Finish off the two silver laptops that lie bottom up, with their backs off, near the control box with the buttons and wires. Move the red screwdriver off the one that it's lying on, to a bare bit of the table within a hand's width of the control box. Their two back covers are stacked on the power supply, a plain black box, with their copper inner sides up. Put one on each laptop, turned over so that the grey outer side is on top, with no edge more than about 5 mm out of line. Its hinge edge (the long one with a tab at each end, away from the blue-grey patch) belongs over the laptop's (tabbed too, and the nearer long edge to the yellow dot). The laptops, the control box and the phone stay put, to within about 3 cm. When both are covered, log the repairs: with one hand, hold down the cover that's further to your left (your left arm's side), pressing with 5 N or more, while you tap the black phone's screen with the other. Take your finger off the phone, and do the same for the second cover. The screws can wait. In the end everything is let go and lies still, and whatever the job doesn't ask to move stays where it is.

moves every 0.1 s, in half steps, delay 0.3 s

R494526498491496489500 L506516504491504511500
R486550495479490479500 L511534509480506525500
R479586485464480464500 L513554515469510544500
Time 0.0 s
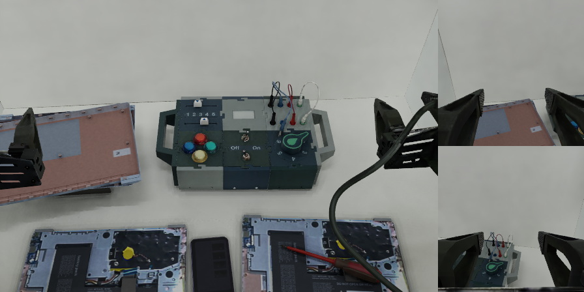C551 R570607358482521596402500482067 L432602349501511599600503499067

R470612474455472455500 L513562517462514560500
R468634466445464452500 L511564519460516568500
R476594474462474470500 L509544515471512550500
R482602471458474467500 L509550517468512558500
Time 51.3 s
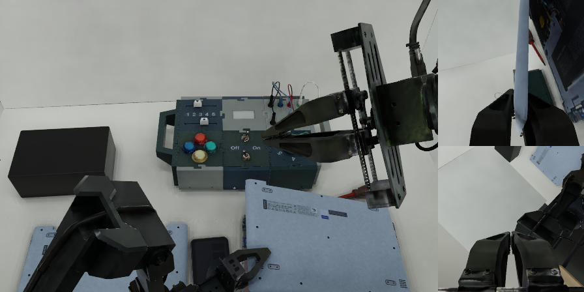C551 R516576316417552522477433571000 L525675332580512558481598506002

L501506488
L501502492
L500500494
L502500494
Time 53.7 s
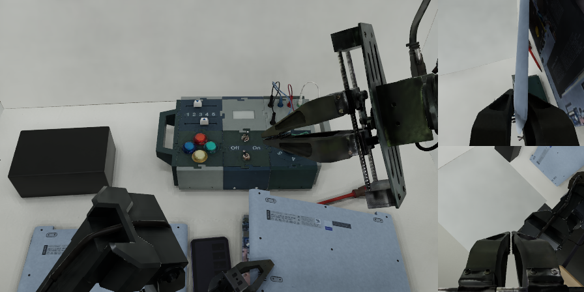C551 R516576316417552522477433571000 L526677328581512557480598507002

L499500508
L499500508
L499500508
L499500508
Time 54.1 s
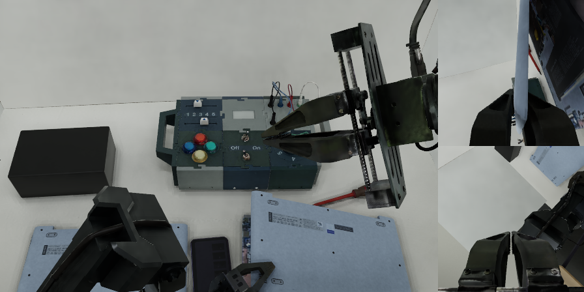C551 R516576316417552522477433571000 L526678327582512556480598507002

L500500506
L500500506
L500500506
L500500506
L500500506
L500500506
L500492506
L500484504
L500488502
L500492500
L500494500
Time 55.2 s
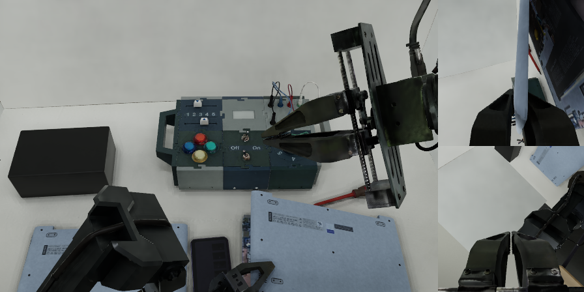C551 R516576316417552522477433571000 L526678328582512556480598507002

L500496500
hold
hold
hold
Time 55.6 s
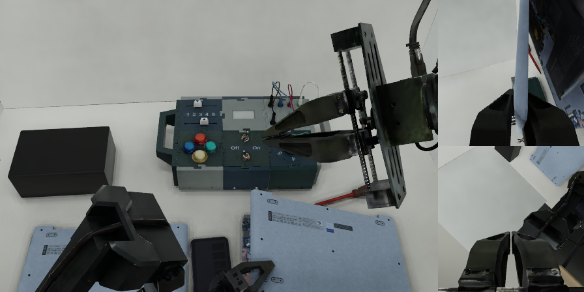C551 R516576316417552522477433571000 L526677328582513556480598507002

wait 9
L500500498
L500502498
L498504498
L500508498
L500508498
L500510498
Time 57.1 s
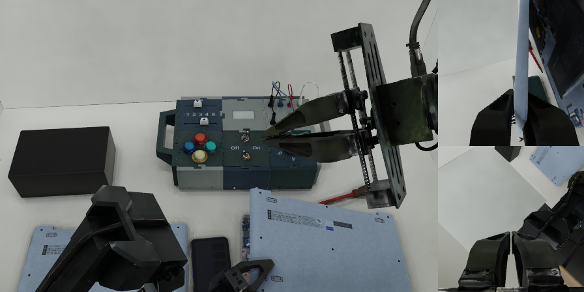C551 R516576316417552522477433571000 L526677328581512557481598508002

L502508498501498518514
L502508496502496536514
L500508496503496550524
L496516494500496556515
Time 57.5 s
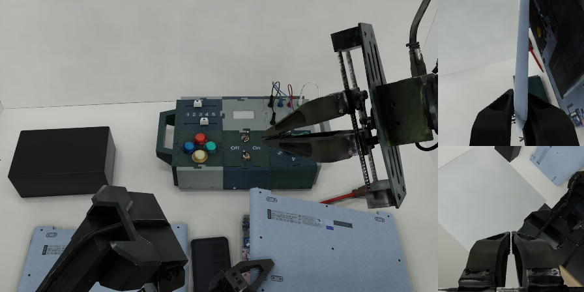C551 R516576316417552522477433571000 L526677328581512557479598508003

L490528493497496554518
L486534495495496552512
L484536497493496542514
L490532499494496530509
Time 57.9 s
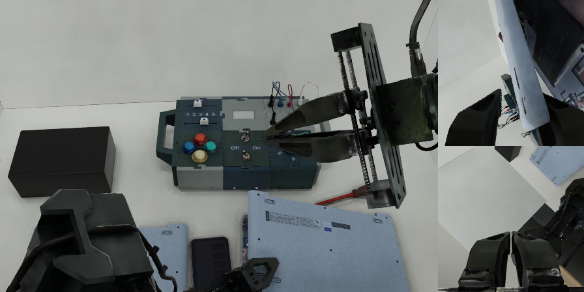C551 R516576316417552522477433571000 L526679328573533560452587510031

L492530499495496520507
L490532499493498514500
L490534497493498512500
L488538499495500514500
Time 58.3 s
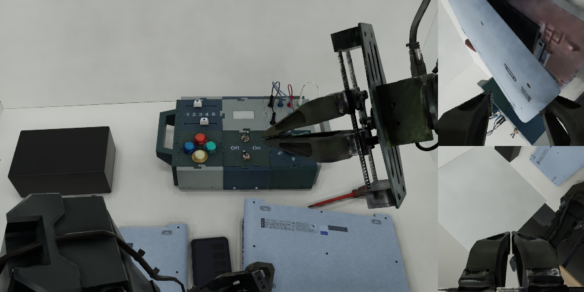C551 R516576316417552522477433571000 L522685328561551561432573506048

L490536499495500512500
L492532499495500510500
L496522502497498508500
L498516502498498506500
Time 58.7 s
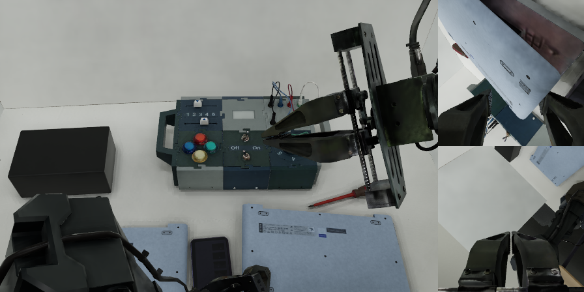C551 R516576316417552522477433571000 L521689328557556560428569504050

L500512502
L500512500
L502512500
L502512500
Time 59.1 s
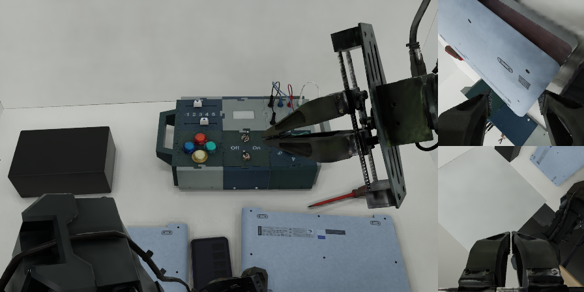C551 R516576316417552522477433571000 L520691328555558560426567502050

L502512500
L502510500
L502510500
L502508500
L502506500
L502506500
L500506500
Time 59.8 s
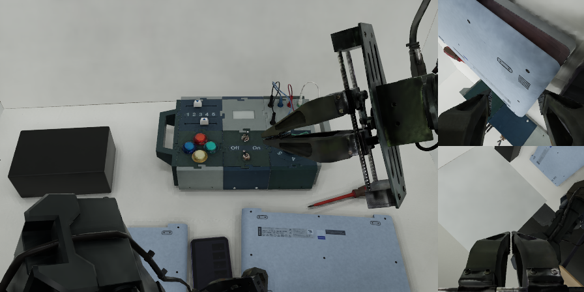C551 R516576316417552522477433571000 L520691328555559559426567502050

L500506500
L500506500
L500506500
L500506500
L500504500
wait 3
L494504502
L488504501
L480504501
L474506500
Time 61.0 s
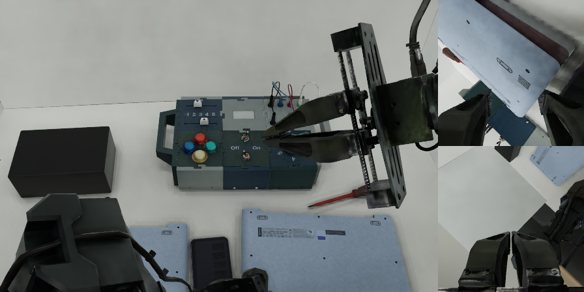C551 R516576316417552522477433571000 L520692328554560559425566502050

L468502500
L464502498
R494502504499496492500 L466478498
R487504509499496486500 L470454500
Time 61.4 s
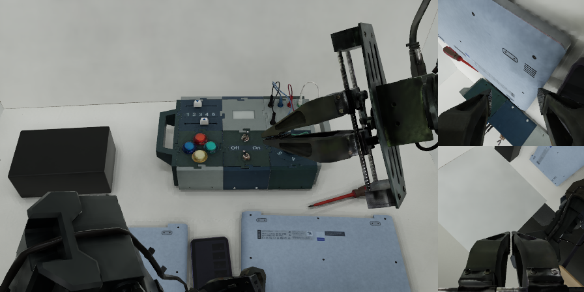C551 R516576316417552522477433571000 L518692328555559559426567503050

R483544515498494476500 L460442503492498503488
R479582515498492470500 L445446507483494509488
R477620519496490464500 L409464512469488518481
R475644518497488460500 L381480512456486525487
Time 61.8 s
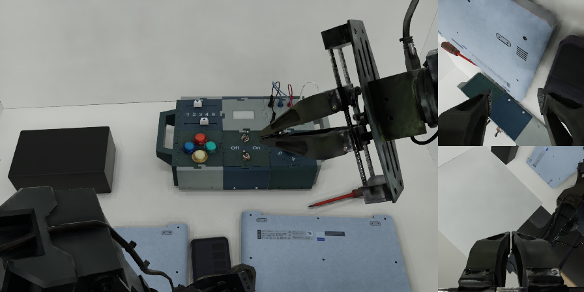C551 R515577317420556520472435571000 L514688329554560559425566502047

R475656522497488460500 L355496513450482533481
R474656524497488460500 L345504508450480537487
R477656523497488460500 L342512496447480539485
R479656521497488460500 L344516492448480537491
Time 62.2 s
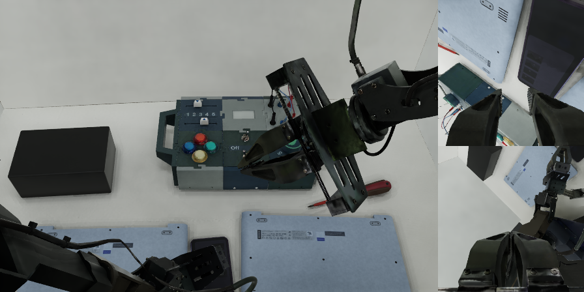C551 R511597320432572514455444570000 L498681332543576549419556485024

R485654517497488460500 L354506495452482537491
R489654515499486460500 L366496496454484533500
R491654513498486462500 L386498495460486530500
R491652513498488466500 L402504494464488526500
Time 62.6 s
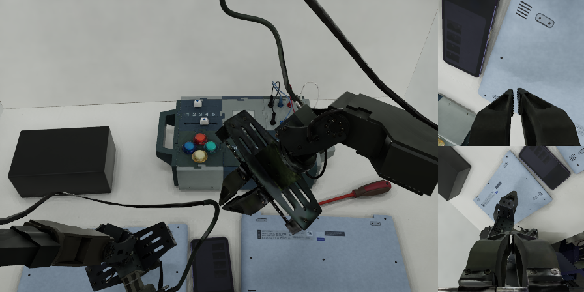C551 R506624325451587507438460568000 L471683332519595526412529461001

R495650514498488466500 L438524494477492517500
R497650514498486464500 L466540492485496509500
R497638512498486466500 L488532495492498503500
R495626514500486468500 L496516496
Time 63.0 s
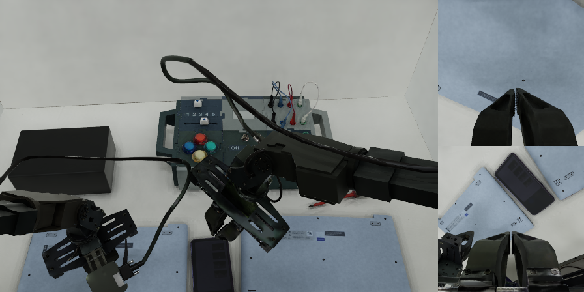C551 R503651328472596502426477563000 L452683332502600505413504450000

R495606512502488476500 L498506498
R495590510503490484500 L498504498
R496566508503496492500 L498504498
R496548506 L498504498
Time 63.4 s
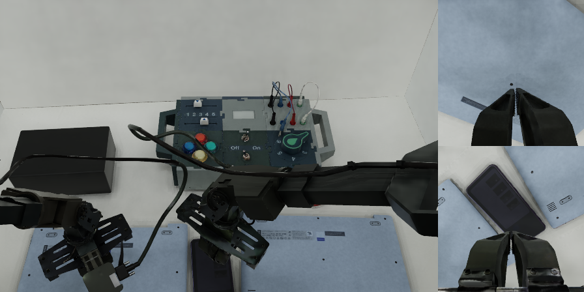C551 R503677330494600498418496557000 L449687332499600501414500449000

R494522504 L498504496
R496502504 L498504496
R496490504 L498502498
R496488504 L498502498
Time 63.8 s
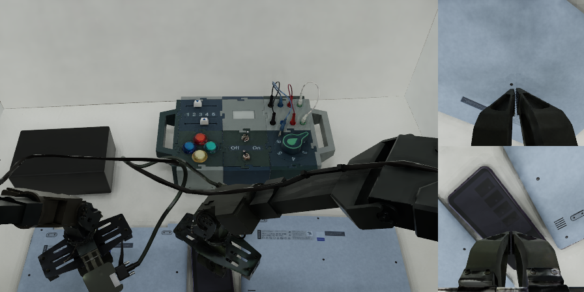C551 R503691331501600498416502554000 L449688332499600501414499449000

R496488504 L498502498
R496488504
R496486504
R496486504 L498502496
R496486504
R496486504
R496486504
R496486504
R496488502
R498490502
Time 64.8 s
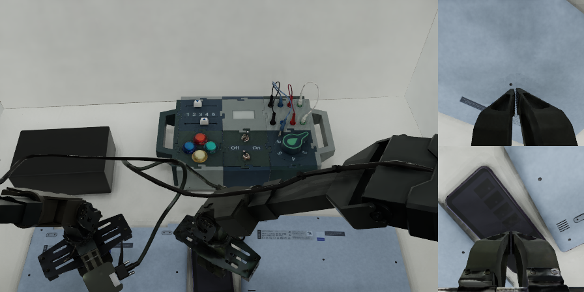C551 R503692331501600498416502554000 L449688332499600500414499449000

R498494500
hold
hold
hold
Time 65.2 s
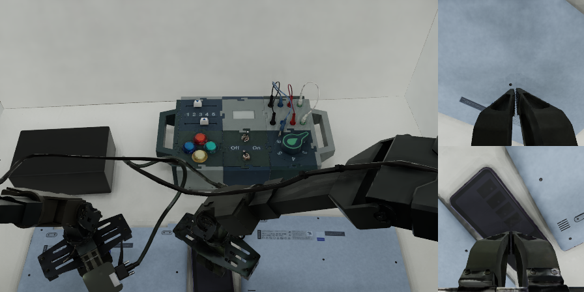C551 R503691331500600499416501555000 L449688332499600500414499449000

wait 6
L500516498
L500528500
L500534500
L500534498
L498532496
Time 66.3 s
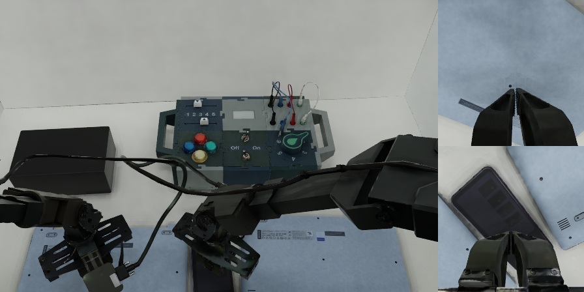C551 R502691331500600499416500555000 L449689332499600500414499449000

L498528496
L498524496
L498522494
R500512500 L498518494
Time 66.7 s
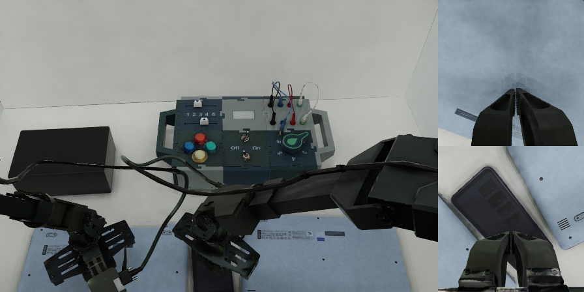C551 R502691331500600499416500555000 L449695332499600500414499449000

R500526498 L498514494
R504534498 L498510496
R504538496 L498510496
R506538496 L498510496
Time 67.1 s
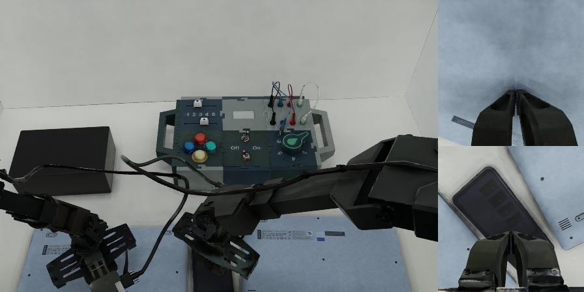C551 R502691332499600499416499554000 L449697332499600500414499449000

R508536497 L498510496
R508530497 L498510496
R508528497 L498510496
R508524497 L498510496
